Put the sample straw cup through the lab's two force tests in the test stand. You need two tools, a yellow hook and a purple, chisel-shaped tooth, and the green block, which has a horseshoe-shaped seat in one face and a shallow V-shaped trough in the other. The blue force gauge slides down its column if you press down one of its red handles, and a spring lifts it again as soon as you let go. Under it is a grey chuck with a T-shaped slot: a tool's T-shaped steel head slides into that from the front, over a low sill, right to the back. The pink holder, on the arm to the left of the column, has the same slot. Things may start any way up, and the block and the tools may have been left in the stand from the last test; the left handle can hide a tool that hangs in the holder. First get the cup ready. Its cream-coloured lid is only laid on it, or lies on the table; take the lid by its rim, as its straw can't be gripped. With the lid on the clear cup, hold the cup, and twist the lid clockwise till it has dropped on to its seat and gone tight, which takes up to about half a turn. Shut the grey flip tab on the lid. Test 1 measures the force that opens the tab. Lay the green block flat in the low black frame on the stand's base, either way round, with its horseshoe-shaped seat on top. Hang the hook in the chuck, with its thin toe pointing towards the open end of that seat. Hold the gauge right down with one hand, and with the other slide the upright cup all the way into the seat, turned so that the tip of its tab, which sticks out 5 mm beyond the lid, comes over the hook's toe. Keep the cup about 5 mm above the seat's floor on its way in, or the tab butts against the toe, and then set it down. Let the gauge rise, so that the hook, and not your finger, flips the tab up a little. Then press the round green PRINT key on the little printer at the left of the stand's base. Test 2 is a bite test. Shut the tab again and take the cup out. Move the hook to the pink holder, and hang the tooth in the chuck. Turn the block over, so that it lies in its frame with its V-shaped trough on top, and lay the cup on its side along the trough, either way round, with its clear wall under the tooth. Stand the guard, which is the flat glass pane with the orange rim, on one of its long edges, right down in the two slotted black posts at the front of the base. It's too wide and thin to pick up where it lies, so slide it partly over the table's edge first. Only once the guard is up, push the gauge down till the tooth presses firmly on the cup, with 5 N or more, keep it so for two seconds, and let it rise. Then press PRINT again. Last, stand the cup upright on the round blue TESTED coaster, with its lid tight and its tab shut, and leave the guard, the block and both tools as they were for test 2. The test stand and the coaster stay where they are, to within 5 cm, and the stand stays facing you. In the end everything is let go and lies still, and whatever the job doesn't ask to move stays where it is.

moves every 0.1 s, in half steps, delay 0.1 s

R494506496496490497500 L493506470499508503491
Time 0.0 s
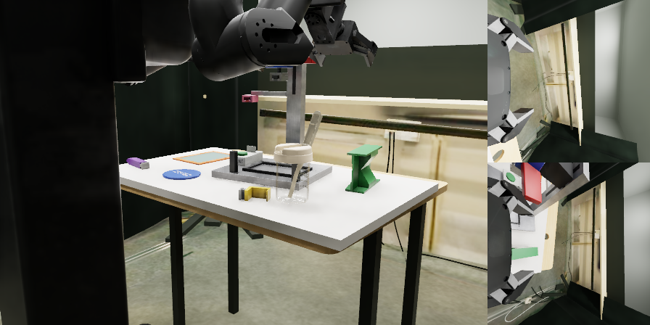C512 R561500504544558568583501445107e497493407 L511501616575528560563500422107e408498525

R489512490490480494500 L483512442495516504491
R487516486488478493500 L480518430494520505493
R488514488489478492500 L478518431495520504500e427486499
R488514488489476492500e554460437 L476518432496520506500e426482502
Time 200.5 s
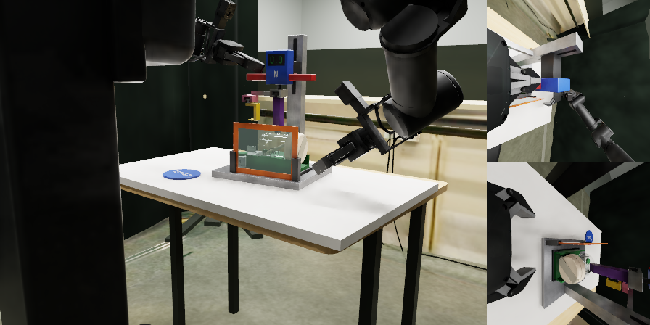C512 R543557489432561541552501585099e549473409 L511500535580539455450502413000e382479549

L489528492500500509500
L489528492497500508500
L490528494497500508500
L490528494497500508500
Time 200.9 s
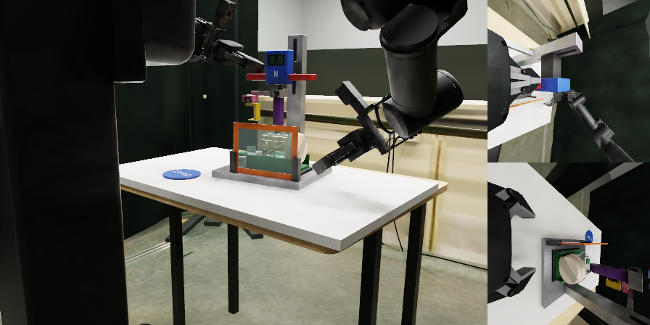C512 R543557489432561541552501585099e549473409 L511500535580539455450502413000e382479549

L490528494497500508500
L489528492497500508500
L490528494497500508500
L490528494497500508500
L489528492497500508500
L490528494497500508500
L490528494499500507500
L489528492499500507500
L489528492497500508500
L490528494498502510500
L490528494498502510500
L490528494497500508500
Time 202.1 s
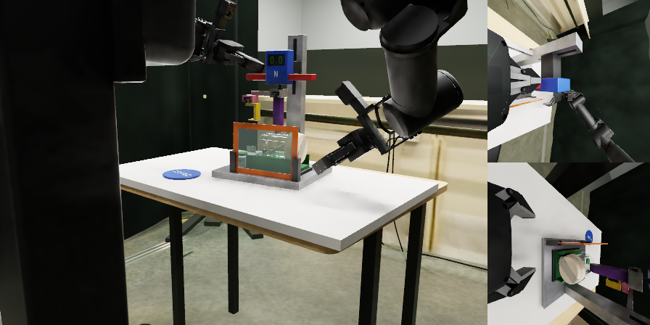C512 R543557489432561541552501585099e549473409 L511500535580539455450502413000e382479549

L490528494497500508500
L490528494497500508500
L490528494497500508500
L490528494497500508500
L490532494497500508500
L489534492497500508500
L489534492498500510500
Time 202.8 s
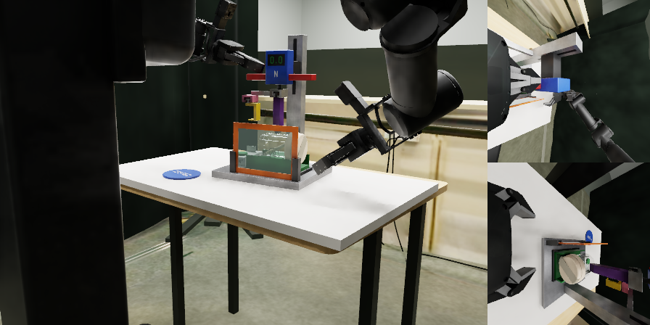C512 R543557489432561541552501585099e549473409 L511500535580539455450502413000e382479549

L489534492498500510500
L488534493498500510500
L488534493498500510500
L488534493498500510500
L488534493498500510500
L488534494498500510500
L488534494498500510500
L488534493498500510500
L488534493498500510500
L488534493498500510500
L488534493498500510500
L488534493498500510500
L488534493498500510500
L488534493498500510500
L488534493498500510500
L488534493498500510500
L488534493498500510500
L488534493498500510500
L488534493498500510500
L488534493498500510500
L488534493498500510500
L488534493498500510500
L488534493498500510500
L488534493498500510500
L488534493498500510500
L488534493498500510500
L488534493498500510500
L488534493498500510500
L488534493498500510500
L488534493498500510500
L488534493498500510500
L488534493498500510500
L488516493498500510500
L488496493498500510500
L490480494499502507500
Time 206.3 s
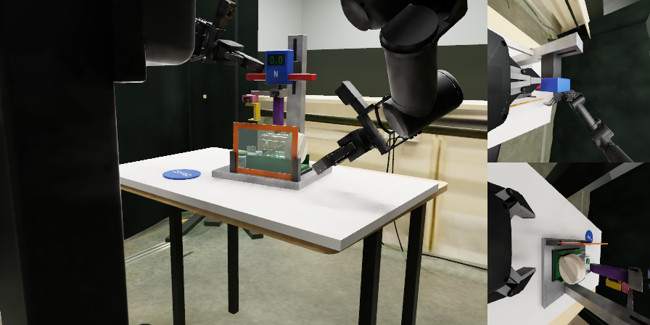C512 R543557489432561541552501585099e549473409 L511499534580540455451501413000e382479549

L495466494
L497458495
L497454495
L493452499
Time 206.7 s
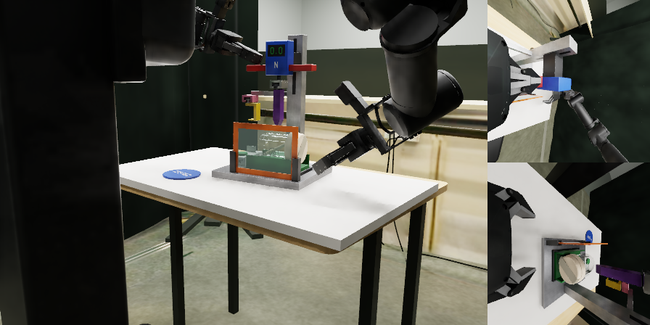C512 R543557489432561541552501585099e549473409 L510492534579542455451499413000e383478552

L487454502
L485472505
L485488505
L464504513501502502500
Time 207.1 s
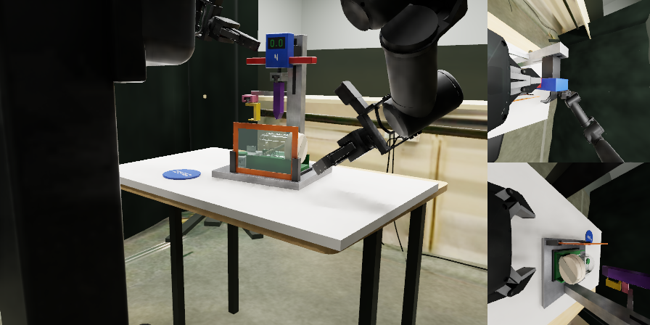C512 R543557489432561541552501585099e549473409 L508485536579542455451500413000e382475553

L445512524502502504500
L458516518
L467528514501500506500
L465538514501500506500
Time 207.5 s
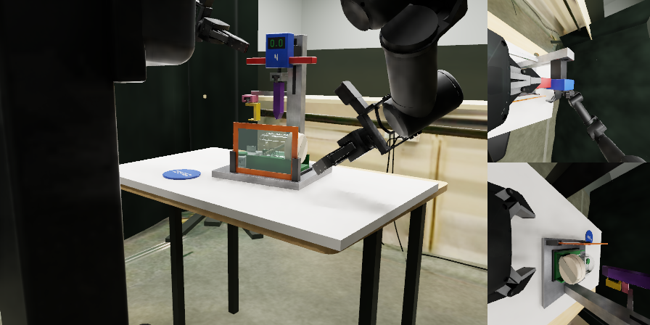C512 R543557489432561541552501585099e549473409 L500487541578544456451501413000e374470553

L476560514502498510500
L489576505502498513500
L496564495501500511500
R502490514501500502500 L499562494502500508500
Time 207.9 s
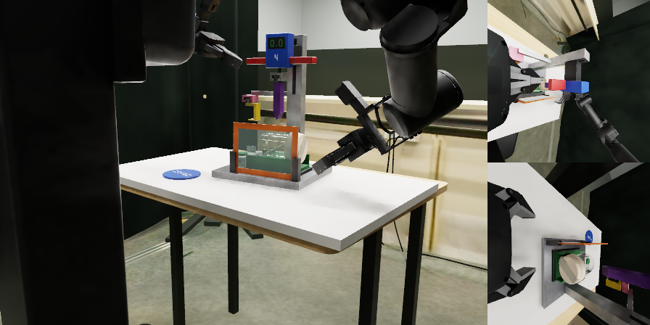C512 R543557489432561541552501585099e550474409 L496500545576550458452499412000e372469551

R507480528503500505500 L503568496504498509500
R509474538503502507500 L504578494503498512500
R508484525 L503548492502500508500
R507484523504500503500 L502548490501500506500
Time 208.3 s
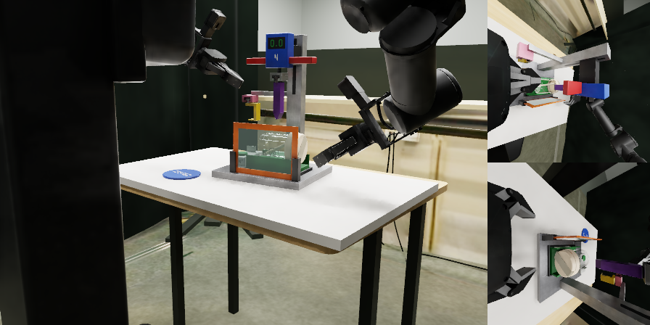C512 R544554493430558542553501585099e550474411 L497511545574556462454500411000e374472550

R506478531504500505500 L505564496503500507500
R507474539505502506500 L503578492502500508500
R506484526 L503548492
R500490524502500504500 L502548490498500505500
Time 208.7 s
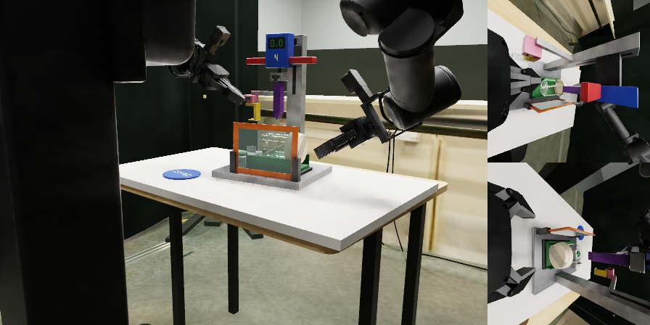C512 R545550499429555544553501585099e550475414 L498523546572560464455500411000e376475549

R497488530 L507562492
R493484537503500505500 L507576488
R493488523 L503548488
R491496522 L503548488
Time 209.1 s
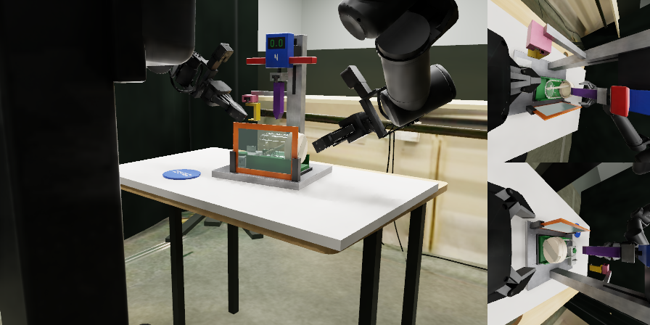C512 R544547504427552544552501585099e550476417 L499534546571561464456500410000e380479547

R487498524501502502500 L506560490
R482496526 L505570487
R484498518 L504550489
R484498523501498502500 L502540490
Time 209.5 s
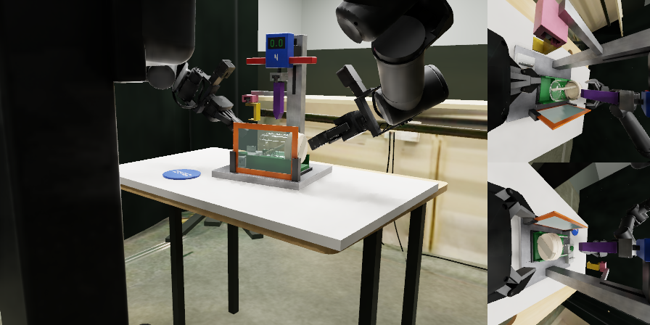C512 R542546508427551545553501585099e550477419 L501545545571561464456499410000e383483544

R481498525 L500534491
R482498522501500502500 L498532487
R486498518 L499526489
R490500511 L499518489
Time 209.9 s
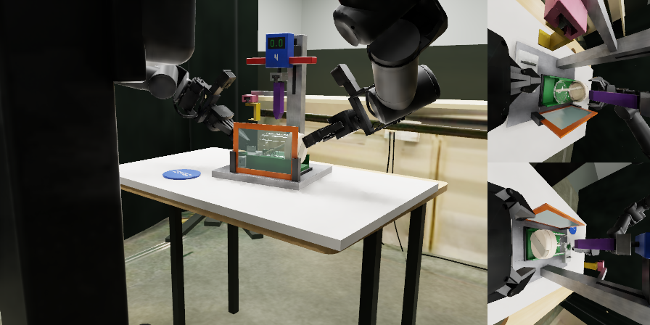C512 R539546513426550545553501585099e550478421 L501551545571561464456499410000e385485543

R494500507 L500514491
R497502504 L499514489
L499514489
L499514489
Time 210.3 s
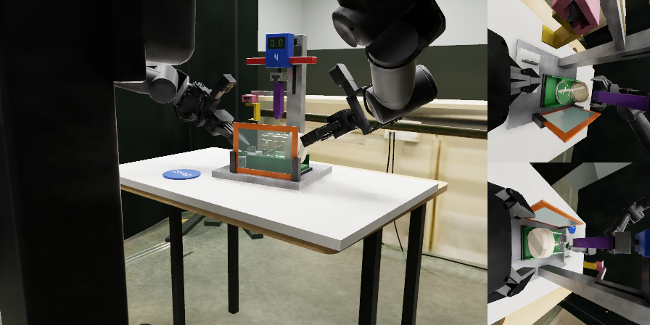C512 R539546514426550545553501585099e549478421 L501554545571561464456499410000e387486542

L499514489
L498516490
L498512490
L495510489
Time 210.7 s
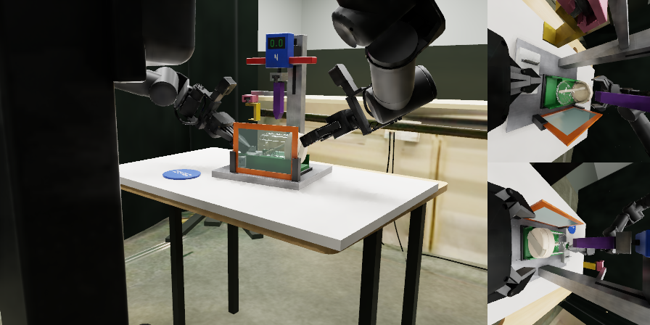C512 R538546514426550545553501585099e549478422 L502556545572560464456500410000e388487542

L493510490
L493510490
L493510490
L493510490
L493510490
L493510490
L493510490
L493510490
L493510490
L493510490
L493510490
L493484490
L493460490
R487508506 L490450498
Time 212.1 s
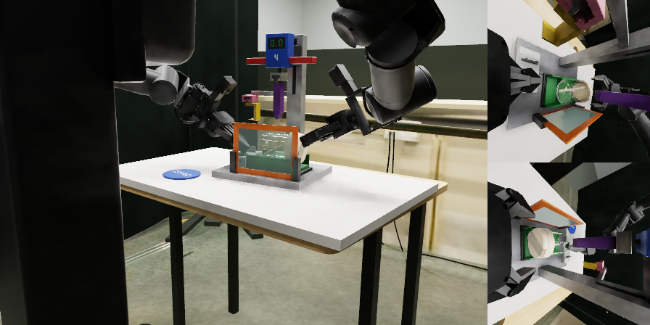C512 R538546514426550545553501585099e549479422 L501554545570561464455499411000e386486542

R476516514 L490452502
R468518517501498502500 L470456512
R470520516 L456454519500500496500
R475516516 L448458525499500494500
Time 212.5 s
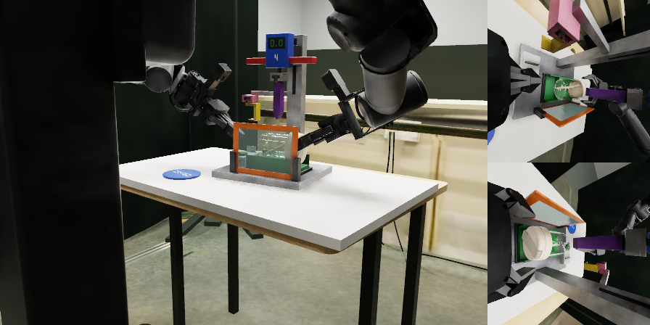C512 R533550517426550545553501585099e547481424 L495545548571561464455499411000e379480545

R478512515 L453464518
R482510513 L460470514
R488504508 L480480505
R495500503501500502470 L485482505498502496500
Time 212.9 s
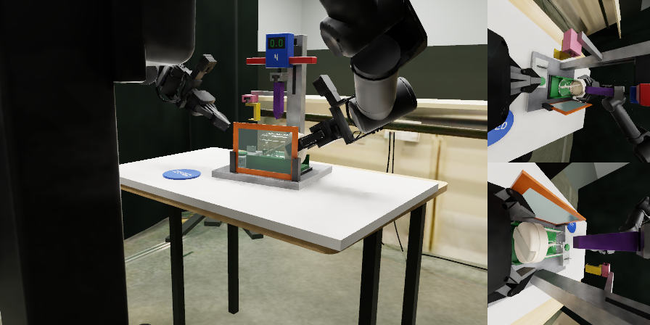C512 R530552519426550545552501585099e546483427 L487540552572560464456499410000e372473546

R498500501501500502470 L484480503
R498498501503500501477 L481482507
R498498501502500499486 L486482502
R498498501500500500486 L492484502
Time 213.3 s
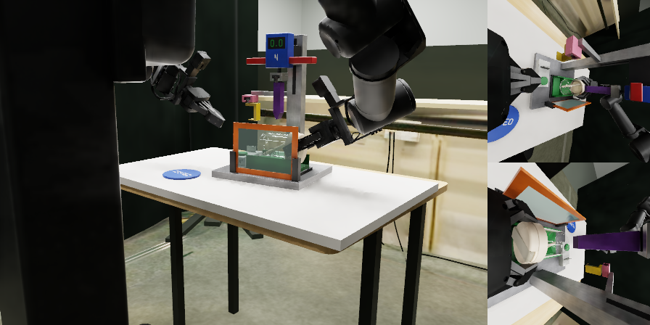C512 R530552520426549545553501585084e545483427 L483538553572559463455499411000e369471547

R498498501500500500486 L494486501498500496500
L493486499
L492488502
L493488503
